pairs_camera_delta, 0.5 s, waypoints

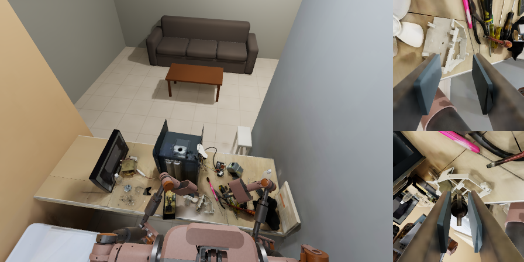R 189 429 1199, -72 44 53, 47 88 -9, 15. L -9 415 1171, 59 56 59, 81 -36 -46, 29. Camera 1307, 2 -66 -75

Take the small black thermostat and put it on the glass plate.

R: position x=-2 y=+2 z=+0 rotation rx=-0.2 ry=-0.1 rz=-0.2 grip=-15 | L: position x=+135 y=+14 z=-25 rotation rx=-0.2 ry=+4.5 rz=-5.4 grip=-1
